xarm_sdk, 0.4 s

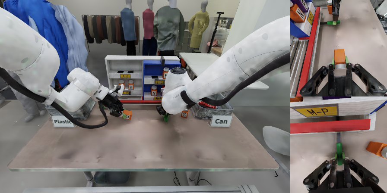R 531 -136 22, 21 1 -98, 2 -100 -1, 20. L 503 115 63, 1 -67 -74, -100 -4 3, 39. Camera -58 15 561, 83 -3 -55, -2 -100 2
right.set_servo_cartesian([531.2, -135.8, 21.9, -179.6, -12.1, 1.0])
right.set_gripper_position(200)
left.set_servo_cartesian([503.0, 115.1, 63.0, 178.1, -41.9, -86.5])
left.set_gripper_position(380)

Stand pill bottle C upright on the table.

right.set_servo_cartesian([497.0, -119.9, 20.5, -179.9, -11.9, 0.9])
right.set_gripper_position(0)
left.set_servo_cartesian([492.8, 118.9, 65.3, 176.8, -24.2, -83.2])
left.set_gripper_position(0)
